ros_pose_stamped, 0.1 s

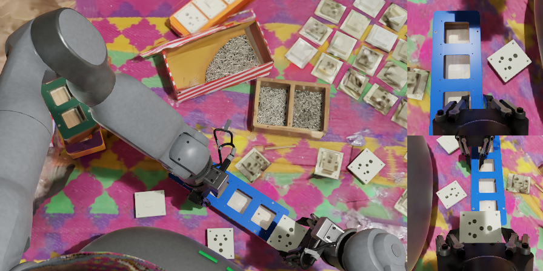R 331 -96 154, 0 40 -92, 100 0 0, 75. L 324 102 51, -1 -24 -97, -100 0 1, 25. Camera 118 -9 1304, 25 17 -95, 55 -83 0
right_pose: {position: {x: 0.3313, y: -0.0955, z: 0.1535}, orientation: {x: -0.691, y: -0.694, z: -0.143, w: 0.145}}
right_gripper: {position: 0.0751}
left_pose: {position: {x: 0.3236, y: 0.1022, z: 0.0514}, orientation: {x: 0.702, y: -0.701, z: 0.084, w: 0.088}}
left_gripper: {position: 0.0251}

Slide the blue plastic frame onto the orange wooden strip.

right_pose: {position: {x: 0.3309, y: -0.0933, z: 0.1544}, orientation: {x: -0.692, y: -0.691, z: -0.146, w: 0.148}}
right_gripper: {position: 0.0496}
left_pose: {position: {x: 0.3260, y: 0.1028, z: 0.0515}, orientation: {x: 0.702, y: -0.701, z: 0.084, w: 0.088}}
left_gripper: {position: 0.0386}
